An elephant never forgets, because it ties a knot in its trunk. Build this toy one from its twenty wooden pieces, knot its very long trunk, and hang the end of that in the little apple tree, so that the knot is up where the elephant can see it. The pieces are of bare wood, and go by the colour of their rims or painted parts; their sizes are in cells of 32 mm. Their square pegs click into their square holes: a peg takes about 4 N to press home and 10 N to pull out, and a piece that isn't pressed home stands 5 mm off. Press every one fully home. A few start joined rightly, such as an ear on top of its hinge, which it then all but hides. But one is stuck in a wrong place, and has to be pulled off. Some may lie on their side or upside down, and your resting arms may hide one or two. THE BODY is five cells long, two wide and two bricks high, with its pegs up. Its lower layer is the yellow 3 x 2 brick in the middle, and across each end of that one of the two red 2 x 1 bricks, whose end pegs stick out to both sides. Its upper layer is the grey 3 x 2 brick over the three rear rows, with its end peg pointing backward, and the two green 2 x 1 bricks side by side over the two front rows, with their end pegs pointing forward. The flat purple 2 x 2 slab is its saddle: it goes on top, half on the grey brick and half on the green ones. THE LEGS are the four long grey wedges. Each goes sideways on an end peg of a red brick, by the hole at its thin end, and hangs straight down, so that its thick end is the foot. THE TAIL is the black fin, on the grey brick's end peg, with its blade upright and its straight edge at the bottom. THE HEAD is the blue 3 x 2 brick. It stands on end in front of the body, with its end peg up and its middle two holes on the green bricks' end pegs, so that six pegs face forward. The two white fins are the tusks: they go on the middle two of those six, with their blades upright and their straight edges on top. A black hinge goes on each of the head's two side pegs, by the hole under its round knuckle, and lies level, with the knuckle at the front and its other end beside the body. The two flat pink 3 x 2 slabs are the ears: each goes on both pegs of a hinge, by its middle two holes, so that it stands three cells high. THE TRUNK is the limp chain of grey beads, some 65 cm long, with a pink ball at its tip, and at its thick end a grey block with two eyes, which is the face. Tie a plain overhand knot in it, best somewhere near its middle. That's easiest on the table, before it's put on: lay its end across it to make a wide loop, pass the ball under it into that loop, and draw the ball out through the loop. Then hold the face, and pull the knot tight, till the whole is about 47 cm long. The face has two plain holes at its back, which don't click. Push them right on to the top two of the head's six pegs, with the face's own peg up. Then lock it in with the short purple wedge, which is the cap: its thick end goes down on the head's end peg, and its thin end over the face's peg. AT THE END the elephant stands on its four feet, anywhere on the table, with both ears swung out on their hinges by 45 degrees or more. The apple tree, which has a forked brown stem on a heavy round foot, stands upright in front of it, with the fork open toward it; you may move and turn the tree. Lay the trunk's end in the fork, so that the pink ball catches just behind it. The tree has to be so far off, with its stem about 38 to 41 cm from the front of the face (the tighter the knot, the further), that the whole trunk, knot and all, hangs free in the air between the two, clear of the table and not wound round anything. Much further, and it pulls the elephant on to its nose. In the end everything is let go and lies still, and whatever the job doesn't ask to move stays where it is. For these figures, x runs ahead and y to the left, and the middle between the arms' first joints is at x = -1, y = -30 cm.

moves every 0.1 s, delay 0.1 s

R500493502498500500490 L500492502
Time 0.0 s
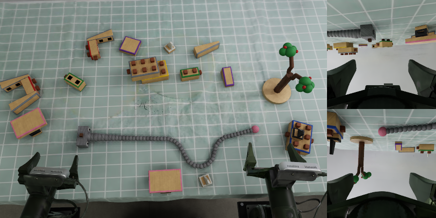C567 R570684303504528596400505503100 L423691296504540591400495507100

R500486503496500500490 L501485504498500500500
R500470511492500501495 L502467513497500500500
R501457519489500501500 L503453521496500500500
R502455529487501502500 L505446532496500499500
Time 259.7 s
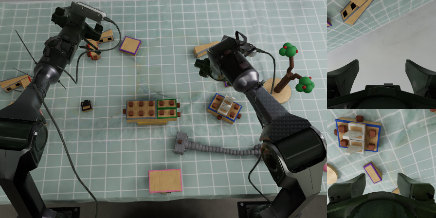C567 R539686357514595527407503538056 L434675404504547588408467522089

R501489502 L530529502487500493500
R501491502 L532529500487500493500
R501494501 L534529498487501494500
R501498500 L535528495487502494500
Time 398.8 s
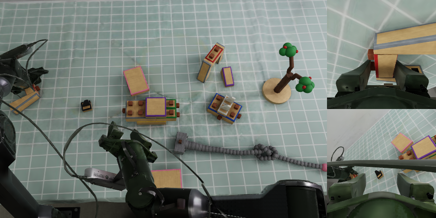C567 R471663307468552579576564489055 L381711363481593531415500447042

R499502500 L528459495502504494490
R499502500 L528467495502504494490
R499502500 L536476492502506492490
R499502500 L542481490501507491490
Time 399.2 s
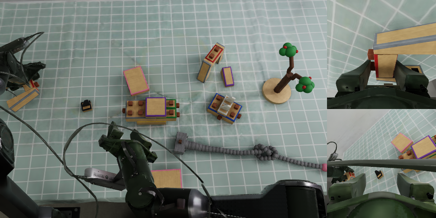C567 R471663306468552579576564489055 L387700361487594533414505449042

R499502501 L547483487501508490490
L537486491501506492490
L536485490501506492490
L539484487501507491490
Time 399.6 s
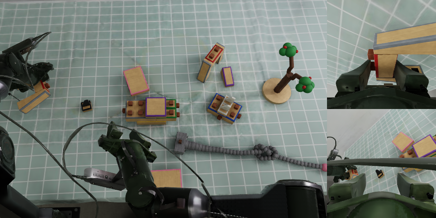C567 R471663307467552579576564489055 L398697358497594534413514454042

L545482484501508490490
L536485488501507492490
L536485487501507492490
L539484485502508491490
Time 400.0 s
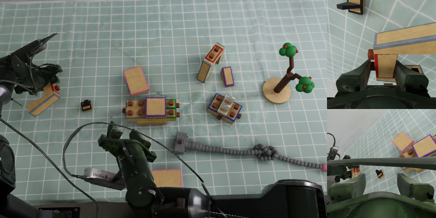C567 R471663307467552579576564489055 L408694355506594534412521458042

L545482482502509489490
L535485486502507492490
L535484486502507491490
L538483483502508490490
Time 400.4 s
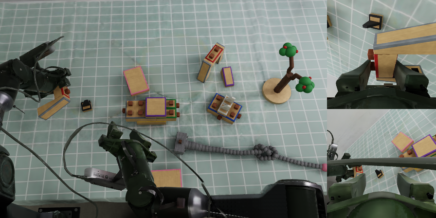C567 R471664307467552579576564489055 L418691350516592535412530464042

L544481480502510489490
L535484485501508491490
L536484486502508491490
L540483485502509490490
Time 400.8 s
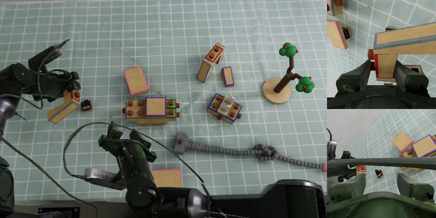C567 R471664307467552579576564489055 L428688346527590535413538470042

L546481482503510488490
L536483486502508490490
L536482486502508490490
L539480485503509488490
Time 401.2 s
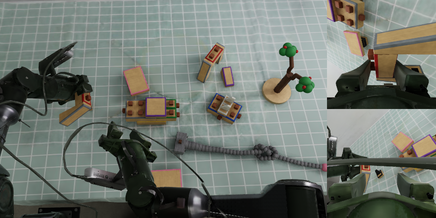C567 R471664307467552579576564489055 L439684342538586535415547477042

L546478482503511487490
L536482485503509489490
L535480484503509489490
L537478482503510488490
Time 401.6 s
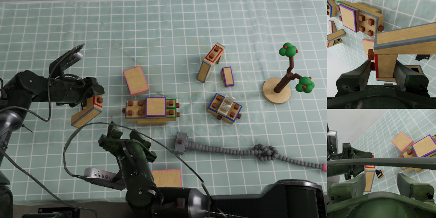C567 R471664307467552579576564489055 L449680339549580534419557484042

L543475479503511486490
L534479482503509489490
L531479482503508490490
L528479483503508490490
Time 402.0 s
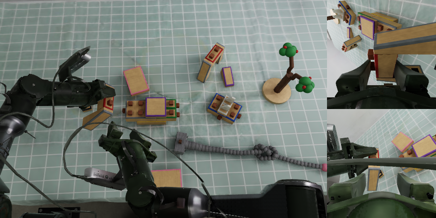C567 R471664307467552579576564489055 L459675335560573533425565491042

L528479483503508490490
L525480484503508491490
L522483486502507492490
L519485488502506493490
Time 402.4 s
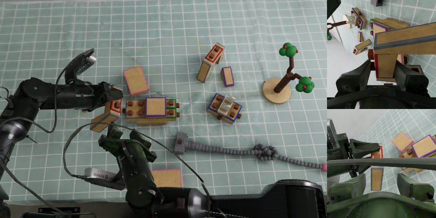C567 R471664307467552579576564489055 L465671332567567531430572496042

L517486488502506494490
L515486489502505494490
L514485489502505495490
L514485489502505495490
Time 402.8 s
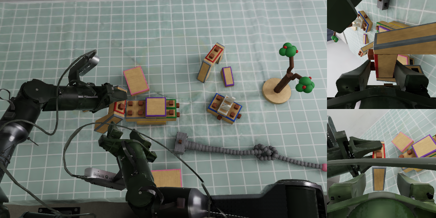C567 R471664307467552579576564489055 L468670331570565530433574498042

L515486488502505495490
L513487490502505495490
L510489491501504496490
L508490493501504496490
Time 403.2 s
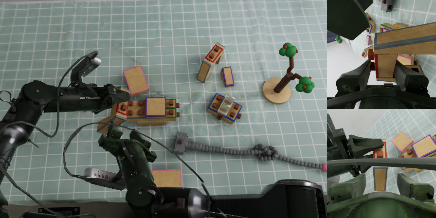C567 R471664307467552579576564489055 L470669330572563530434575500042

L508490493501504497490
L507491493501504497490
L507491494501503497490
L507491494502503497490
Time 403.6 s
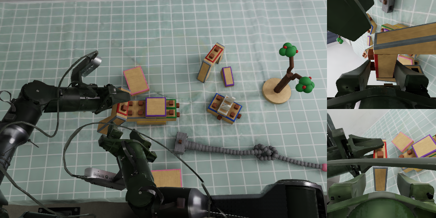C567 R471664307467552579576564489055 L470668329572563529435576500042

L507491494502503497490
L507491494502503497490
L507490495502503497490
L506490495502503497490
L506490495502503498490
L506490495502503498490
L506490495501503497490
L506490495501503497490
L506490495502503498490
L506490495502503498490
L506490495501503497490
L506490495502503497490
L506490495502503498490
L506490495502503498490
L506490496501502497490
L506490496501502497490
L506490495502502498490
L506490495502502498490
L506490496501502497490
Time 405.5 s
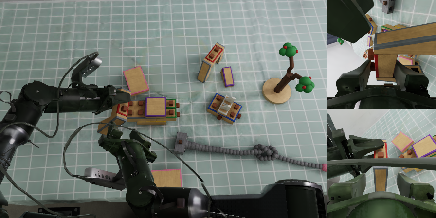C567 R471664307467552579576564489056 L470668329573562529435576501042

L506491496501503497490
L506492496501502498490
L506491496501502498490
L506491496501502498490
L506492496501503498490
L506491496502503498490
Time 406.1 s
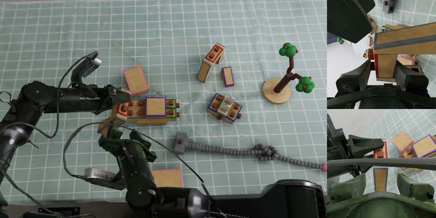C567 R471664307467552579576564489056 L470668329573562529435576500042

L506491496502503498490
L506492496502503498490
L506491496502503498490
L506491496502503498490
L506491496502503498490
L506492496502503498490
L506491496502503498490
L506492496501503498490
L505492496501502498490
L505492496501502498490
L505492497501502498490
L506492496501502498490
L505492496501502498490
L505492497501502498490
L505492497501502498490
L505492497501502498490
L505492497501502498490
L505492497501502498490
L504493497501502498490
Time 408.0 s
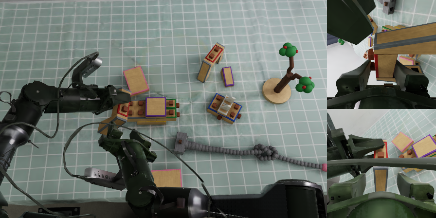C567 R471664307467552579576564489056 L471668328573562528435576501042

L503494498
L502496499
L501498500
L501498500
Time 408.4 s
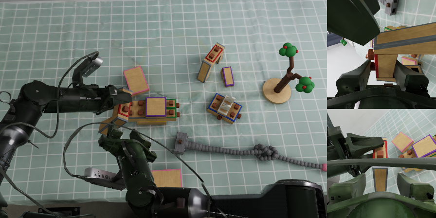C567 R471664307467552579576564489056 L472666328574561528436577502042

L501498500
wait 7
R499500501
R499501503500499499500
R497503507
R495504510
R494506513
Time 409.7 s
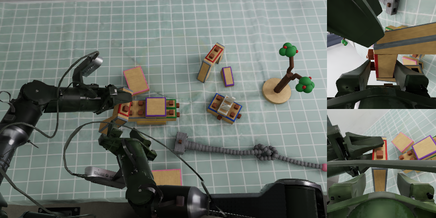C567 R470665308468553579577563490056 L472666328575561528436577503042

R493505513
R493501509
R493499508
R494499507
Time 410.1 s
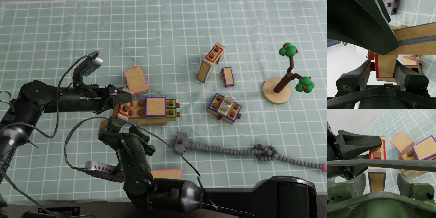C567 R469668312468553579578562490056 L472666328575561528436577503042

R494499508
R495498506
R495498505
R495497505
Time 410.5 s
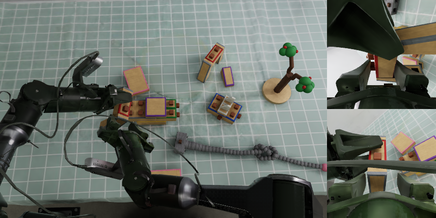C567 R468669314468553578578561490056 L472666328575561528436577503042

R496495502
R497493499
R497493499
R497493499
R496493499500499503500
R496493498500499503500
R497493499500500503460
